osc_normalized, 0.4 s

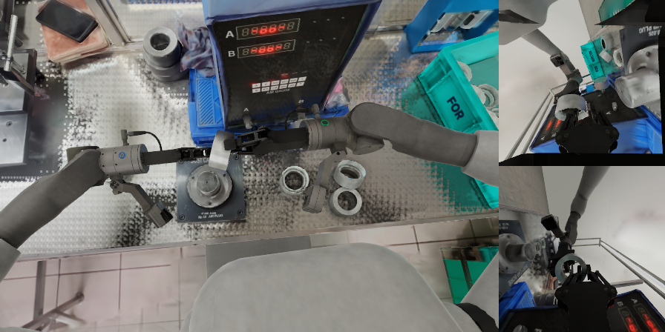R 310 58 259, -5 99 11, -2 -11 99, 12. L 323 83 202, 0 -100 -1, 31 1 -95, 28. Camera 131 43 756, 27 -3 -96, -12 -99 0

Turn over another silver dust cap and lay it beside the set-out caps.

[0.000, 0.000, 0.000, 0.000, 0.000, 0.000, 1.00, -0.002, -0.020, -0.002, 0.000, -0.010, 0.005, 1.00]
